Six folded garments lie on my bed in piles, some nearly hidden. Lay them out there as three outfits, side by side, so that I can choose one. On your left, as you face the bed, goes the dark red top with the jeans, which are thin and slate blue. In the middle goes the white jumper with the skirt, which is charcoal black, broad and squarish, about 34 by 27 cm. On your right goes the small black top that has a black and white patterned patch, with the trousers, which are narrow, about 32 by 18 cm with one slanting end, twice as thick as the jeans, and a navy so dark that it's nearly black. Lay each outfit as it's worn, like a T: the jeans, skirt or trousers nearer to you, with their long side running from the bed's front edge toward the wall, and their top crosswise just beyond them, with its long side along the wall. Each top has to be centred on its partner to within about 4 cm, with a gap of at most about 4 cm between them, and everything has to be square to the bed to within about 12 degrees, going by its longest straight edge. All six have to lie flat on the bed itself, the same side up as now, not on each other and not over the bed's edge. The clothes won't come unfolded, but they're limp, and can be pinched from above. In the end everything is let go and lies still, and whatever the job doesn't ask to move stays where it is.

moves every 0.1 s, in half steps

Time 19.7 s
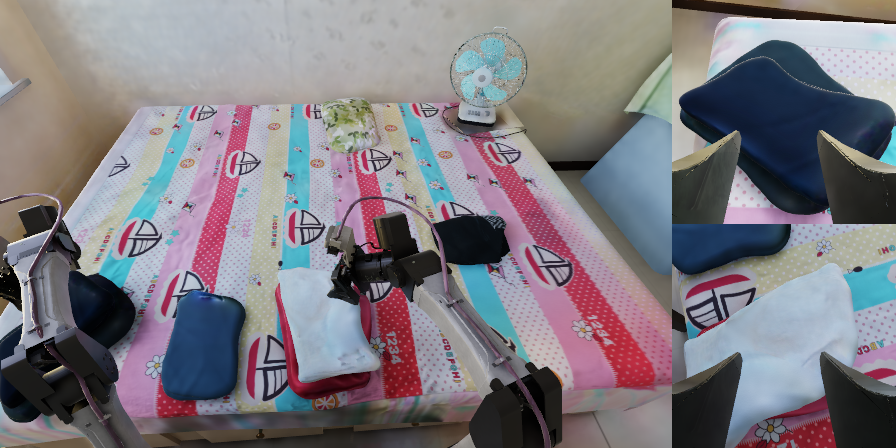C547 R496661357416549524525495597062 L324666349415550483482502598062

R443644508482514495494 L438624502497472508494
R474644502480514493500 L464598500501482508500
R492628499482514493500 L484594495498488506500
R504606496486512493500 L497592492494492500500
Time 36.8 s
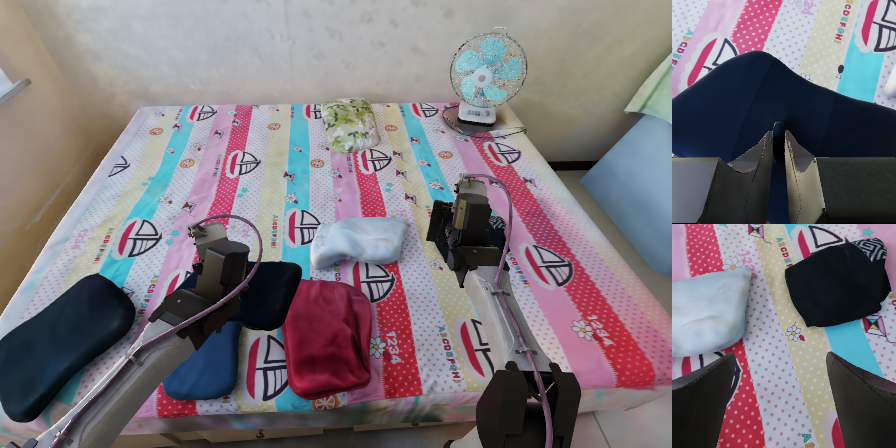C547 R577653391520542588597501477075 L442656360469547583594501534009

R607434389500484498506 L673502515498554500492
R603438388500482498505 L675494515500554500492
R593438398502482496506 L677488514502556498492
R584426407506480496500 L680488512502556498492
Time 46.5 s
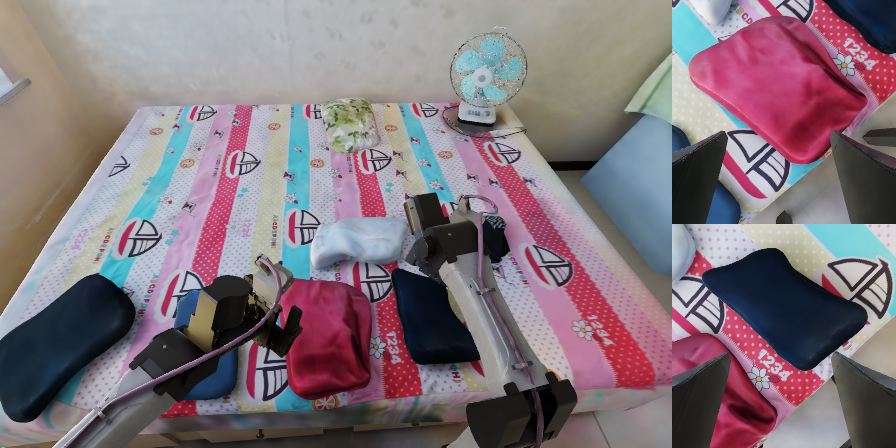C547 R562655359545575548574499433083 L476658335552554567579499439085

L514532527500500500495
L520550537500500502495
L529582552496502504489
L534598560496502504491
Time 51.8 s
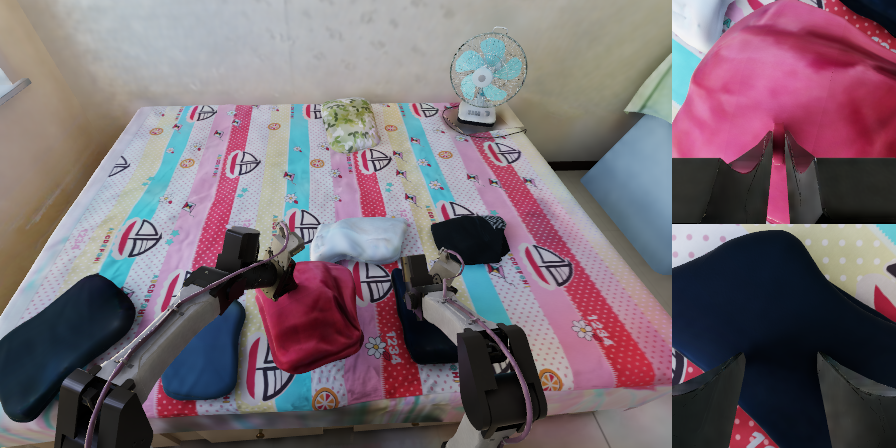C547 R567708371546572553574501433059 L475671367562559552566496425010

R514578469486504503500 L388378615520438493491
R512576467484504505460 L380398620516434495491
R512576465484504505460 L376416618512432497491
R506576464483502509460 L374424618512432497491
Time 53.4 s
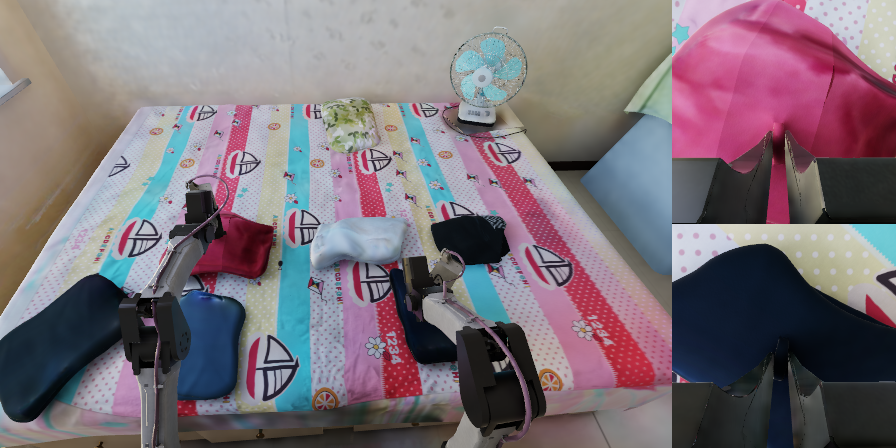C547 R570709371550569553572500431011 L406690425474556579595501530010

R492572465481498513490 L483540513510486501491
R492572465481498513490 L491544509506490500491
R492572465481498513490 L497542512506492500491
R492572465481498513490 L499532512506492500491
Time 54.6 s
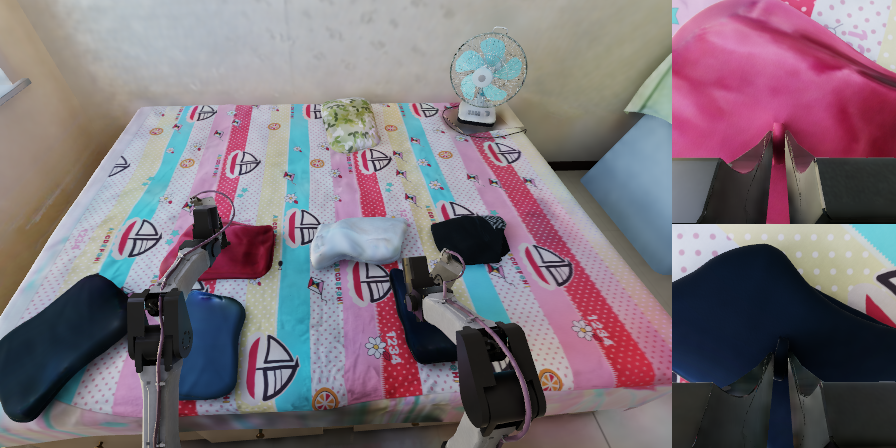C547 R570709371550569553572500431011 L405702426471554579594500534010

R492572465481498513490 L500498504
R492572465481498513490
R492572465481498513490 L502496502
R492572465481498513490 L502496502
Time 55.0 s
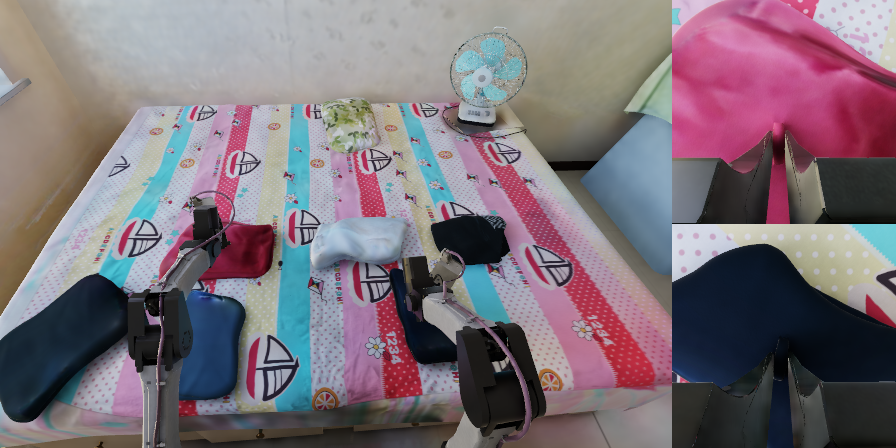C547 R570709371550569553572500431011 L404702427470553579594500535010

R492572465481498513490
R492572465481498513490
R492572465481498513490
R492572465481498513490
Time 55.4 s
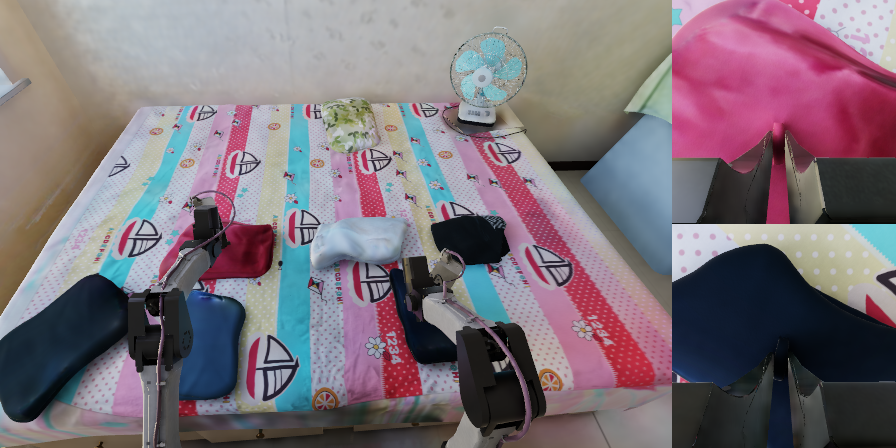C547 R570709371550569553572500431011 L404702427469553579593500536010

R492572465481498513490
R492572465481498513490
R492572465481498513490
R492572465481498513490
R492572465481498513490
R492572465481498513490
R492572465481498513490
R492572465481498513490
R492572465481498513490
R492566465481502513490 L502498502500500500520
R492560463481506513490 L502498502500500500520
R494546466483516513490 L502488498500500500518
R494530468485526513490 L504480494
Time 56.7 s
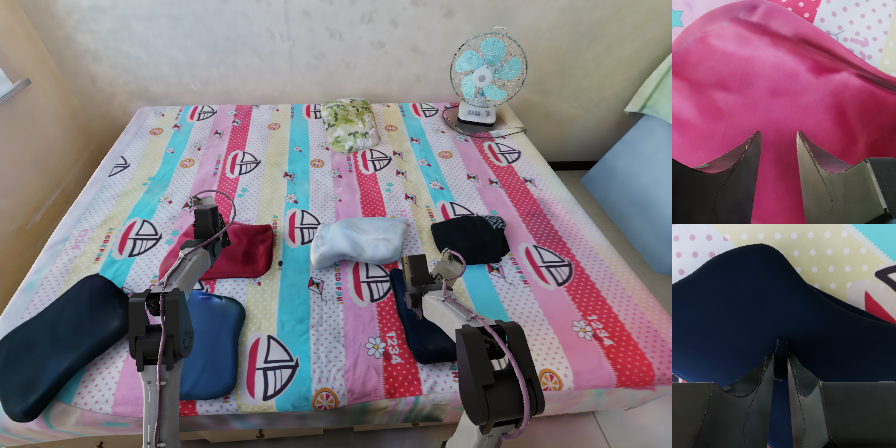C547 R570709371551570549569500428011 L404702427469553579593500537030

R496508468485532511490 L505460488498502500508
R498488472489534509490 L505434484500502500507
R499452484498526506491 L502394476504498500513
R502418496506520502492 L498358468508496501510
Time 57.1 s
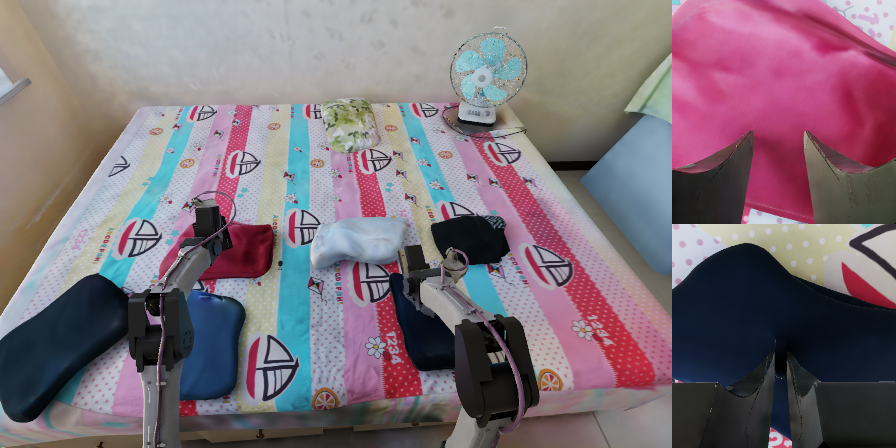C547 R569705366554577535559495420009 L405703423469560574593503537044

R516400501510512501492 L481330455514488501514
R528388506512508501492 L462318443520480501509
R561390514516506501492 L433346421516466501510
R593394520520504499492 L409390396508456501505
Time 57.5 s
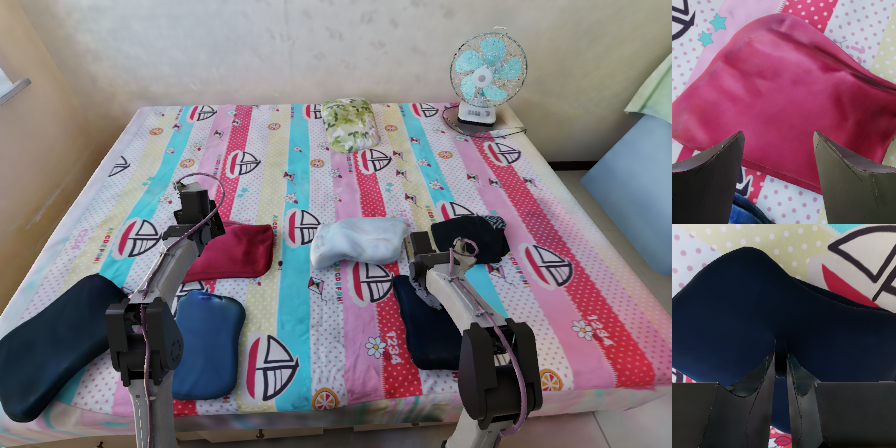C547 R571697365553579530557493418009 L403681417464555575590501543057

R635414515518502497492 L384438376498448498508
R657432514514498495492 L364460365494440498505
R668446511510496493492 L361460361496438498508
R668454509507492492492 L367448359500438498505
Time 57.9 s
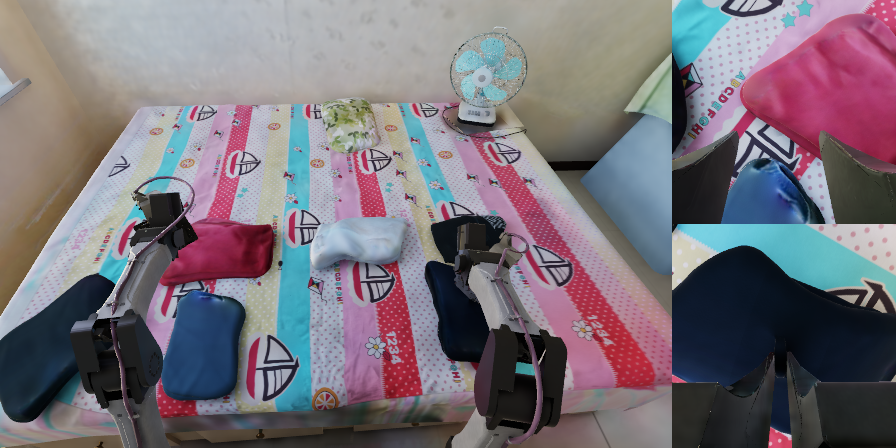C547 R598691367553579531552498415009 L383675397443558558573502569068

R656460512507490492492 L371440359502438498508
R647470518505488492492 L373440359504438498505
R621482518502488494492 L375444360504438498508
R605486519504488496492 L379448358504440498505
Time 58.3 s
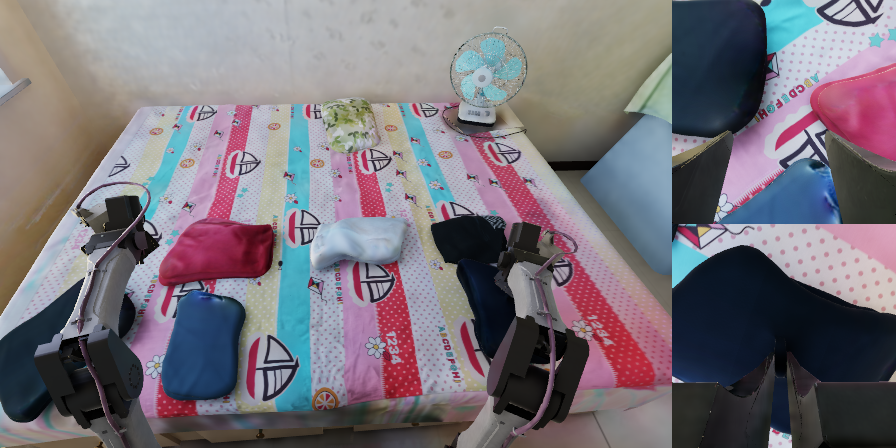C547 R621691368553579531553498415009 L364669377429561536548504588077

R575502517506490494492 L388444368506444498507
R559518516508492495492 L396436379508446501500
R535536510506494494492 L411430396512454503505
R518554499 L422434409512460505500
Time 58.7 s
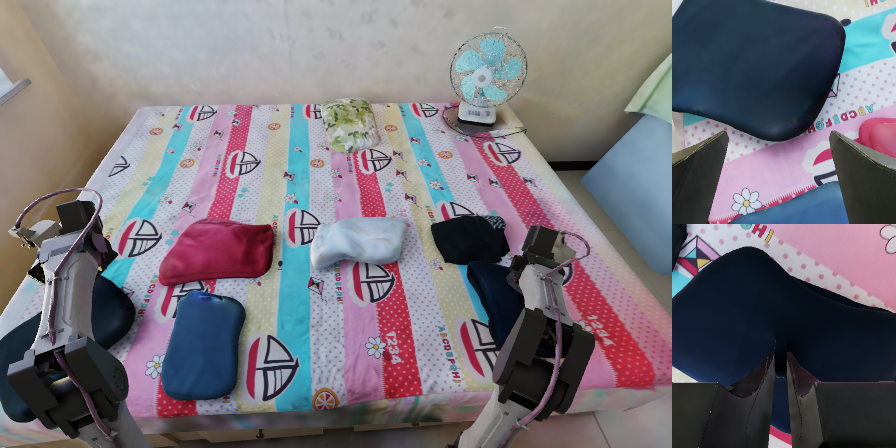C547 R629695372554576537556501417009 L348664360424563516523504597084

R505566492 L439450424508468505500
R501570490 L452456437506474504500
R501562492 L469468456504482502500
R500552494 L482480469502490502500
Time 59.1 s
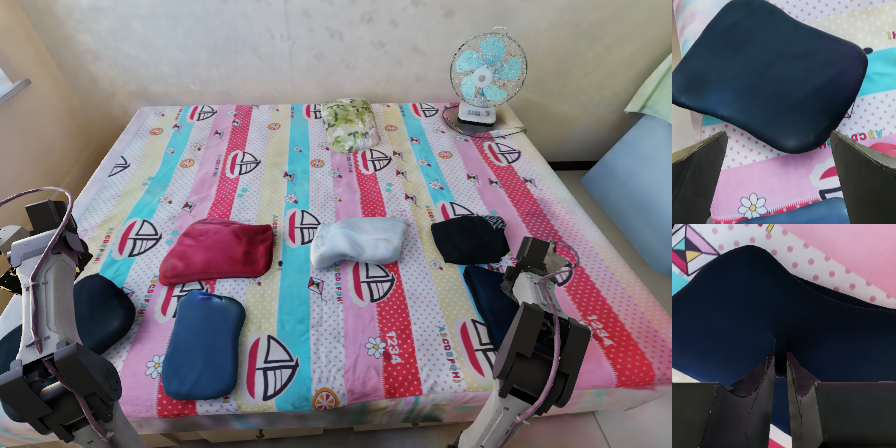C547 R629704372553576538557501418009 L342659353422562509512501599085

R503534488 L487490479502494502500
R503524488 L489496479
R503518486 L491498479
R503518486 L491498477
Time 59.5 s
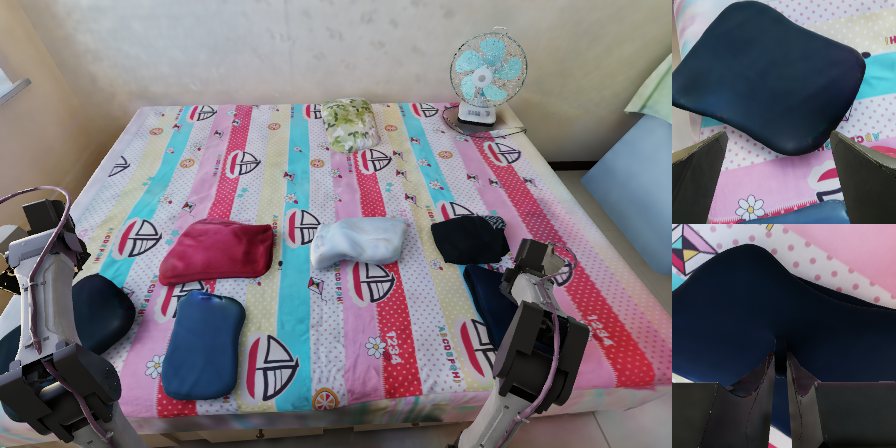C547 R629706373553576538557501418009 L341658353421561509511500599085

R503518486 L493500480
R503518486 L497498484
R503514486 L501496488
R503512488 L503490492
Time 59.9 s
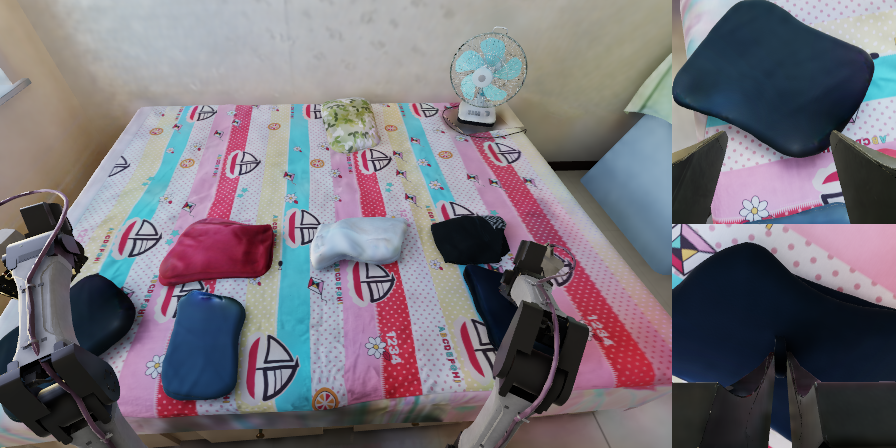C547 R629707372553575538557501418009 L340659351421562507509501600085

R503510488 L502490494
R501508490 L500492498
R501506492
R500504494
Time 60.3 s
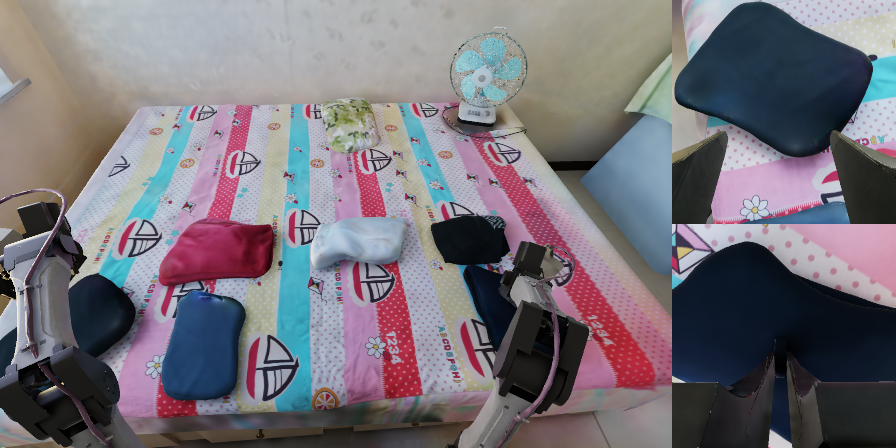C547 R629707372554576538557501418009 L340658350421561507509500600085

R500504494
R500504496
R500502496
hold
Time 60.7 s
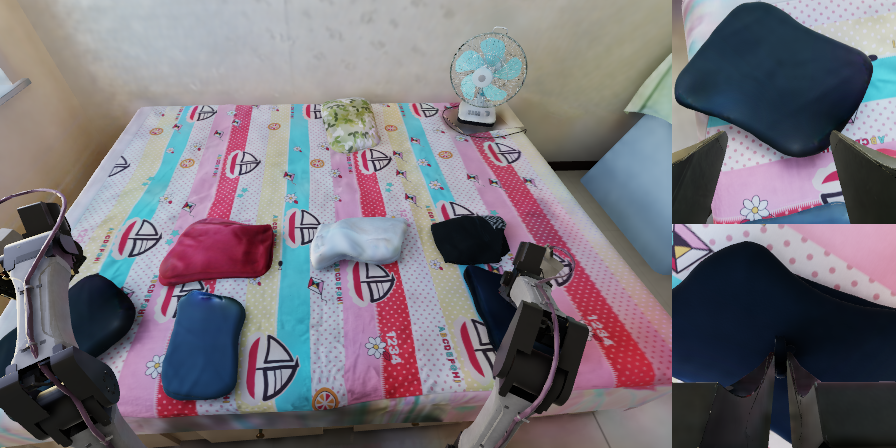C547 R629708372554576537557500418009 L340658350421561507509500600085

hold
hold
R498502498498500500520 L494510500498498498500
R498500498498500500520 L488518499498496496500
R496490498498500500518 L474538498499492492495
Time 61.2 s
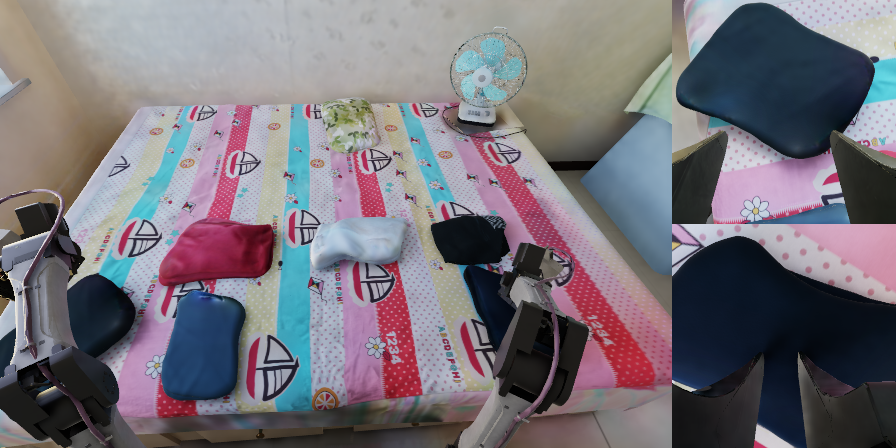C547 R629709370554577534556498417028 L339658349421561506508500600084

R496474506 L462558502499490490495
R490446505506498500509 L445588506499486484489
R488418507508498501508 L437606510501484480492
R481374509512494499515 L427624511504480476485
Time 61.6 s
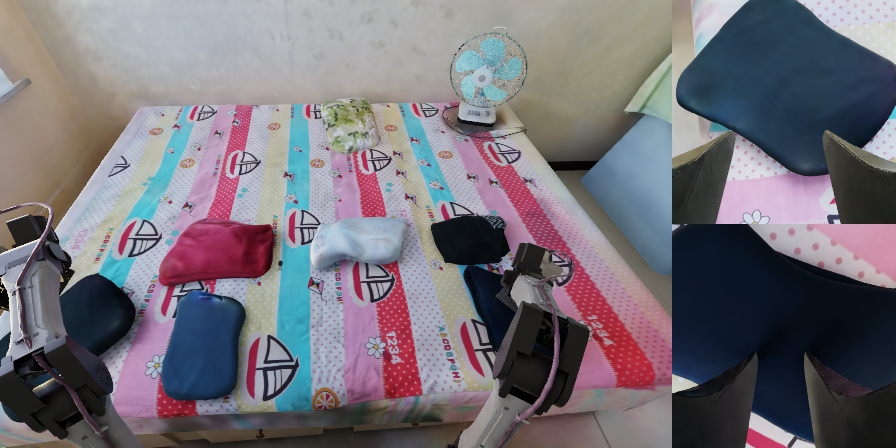C547 R627708365552581528555493417040 L330670346425566497499503600070

R479338517518492493511 L421630513506478476490
R476298531529482488517 L433632516507480480490
R469274542533472484512 L451634515507484482495
R461266546535458482517 L475618518509492489500
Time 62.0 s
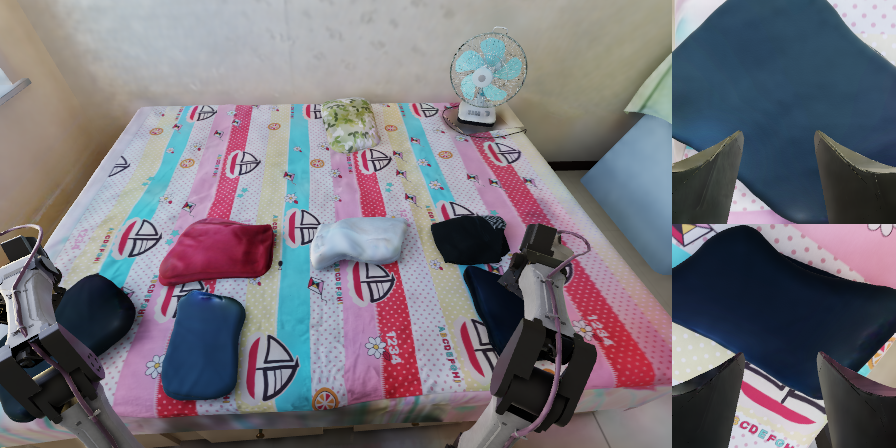C547 R624685365552578533560494420061 L318689347431572490488502599058

R455270547535446482511 L491608513505496490500
R449282543533442484514 L506604504499498488500
R445292539533440486509 L510602503497500488500
R448314537531444490511 L510602501497500490500
